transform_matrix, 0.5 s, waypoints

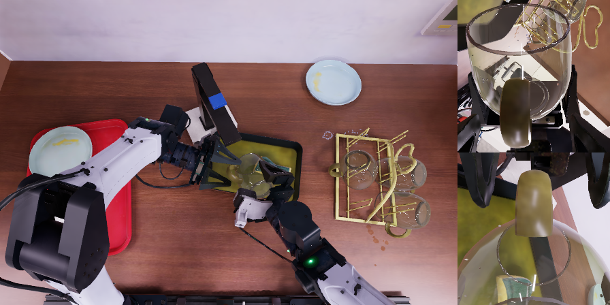R 305 -63 119, 81 42 -40, 55 -32 77, 93. L 316 -3 143, -25 -94 -24, 51 -34 79, 65. Camera 149 -1 707, 36 1 -93, 2 -100 0
right matrix: -0.199 0.546 0.814 0.305 0.845 -0.324 0.425 -0.063 0.496 0.772 -0.397 0.119; gripper: 0.093
left matrix: 0.820 0.514 -0.251 0.316 -0.072 -0.343 -0.937 -0.003 -0.568 0.786 -0.244 0.143; gripper: 0.065

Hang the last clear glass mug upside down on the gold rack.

right matrix: -0.204 0.539 0.817 0.305 0.842 -0.329 0.427 -0.063 0.499 0.775 -0.387 0.123; gripper: 0.052
left matrix: 0.813 0.525 -0.250 0.319 -0.066 -0.344 -0.937 0.013 -0.578 0.778 -0.245 0.144; gripper: 0.066
